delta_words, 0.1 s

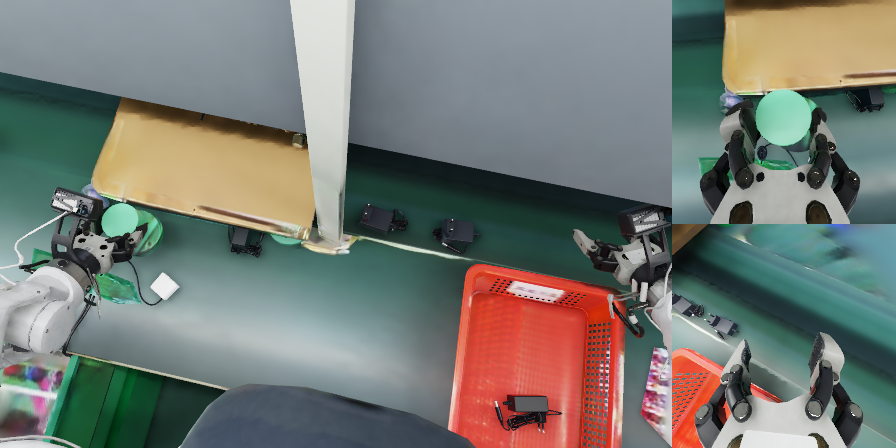R 444 829 219, -25 54 80, 95 0 30, 84. L -386 892 242, 22 61 76, 96 0 -28, 71. Camera 1004, 0 97 26, 100 0 0

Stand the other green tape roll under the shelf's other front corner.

R right 0 tipaway 0 L left 25 down 31 away 8 ccw 3 close 20
